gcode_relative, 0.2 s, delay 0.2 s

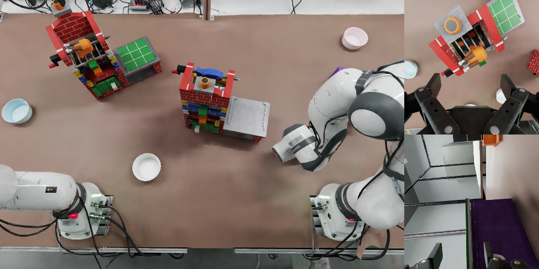R 340 -578 116, 47 -88 0, 2 1 -100, 58. L 546 501 492, 0 -4 -100, -5 -100 4, 88. Camera -68 31 1063, 32 0 -95, 1 -100 0

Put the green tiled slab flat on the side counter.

T1 G91 G1 X0.1 Y-0.1 Z0.3 A0.0 B0.0 C0.0 S58.0
T2 G91 G1 X0.0 Y0.0 Z0.0 A0.0 B0.0 C0.0 S87.6
